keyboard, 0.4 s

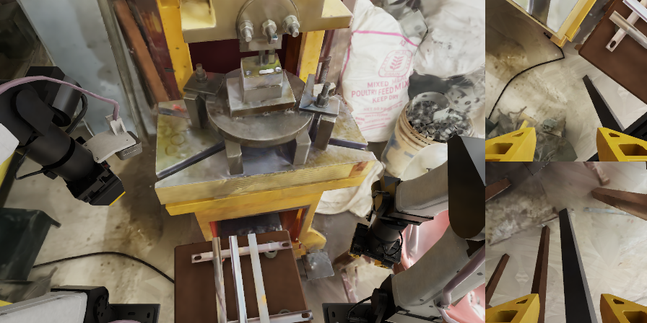R 299 723 215, 3 99 -12, 90 -8 -43, 39. L -262 451 272, 14 98 14, 70 0 -71, 39. Camera 1347, -2 81 58, 100 2 0

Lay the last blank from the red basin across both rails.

R> d58 f4 w3 e6 l2
